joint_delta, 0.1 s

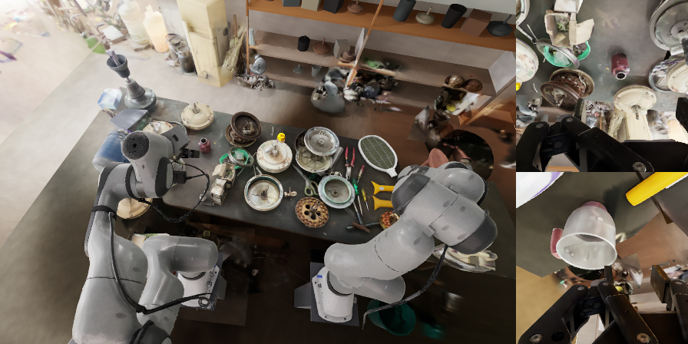R joints -24 10 -20 -136 0 180 -3, 464 -757 205, 39 -43 -81, 64 76 -9, 43. L joints 1 -64 9 -160 6 126 6, 352 363 408, 51 0 -86, 0 100 0, 88. Camera -139 45 1180, 50 3 -87, 9 -100 2

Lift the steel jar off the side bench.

R498519502514500505506499
